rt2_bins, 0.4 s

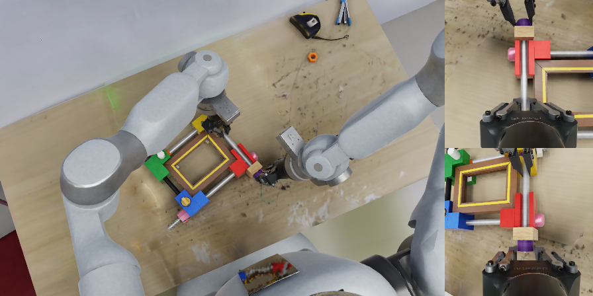R 275 -132 49, 18 33 -93, 27 -92 -28, 30. L 418 -91 46, -25 -7 -97, -27 96 0, 13. Camera 145 41 1239, 20 -9 -98, -42 -91 0

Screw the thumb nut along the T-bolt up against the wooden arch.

0 129 125 125 182 143 129 204 128 128 128 128 128 128 255
